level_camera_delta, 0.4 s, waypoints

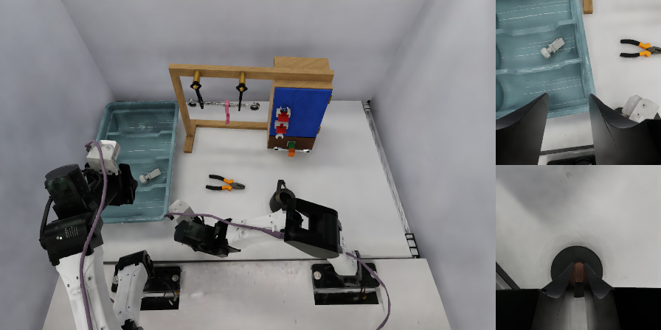R -173 907 297, -55 69 47, 64 -1 77, 10. L -309 649 350, 8 50 86, 100 0 -9, 46. Camera 942, 1 85 53, 100 -1 0

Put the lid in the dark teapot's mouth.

R546423512497482506490 L500500500500500500501
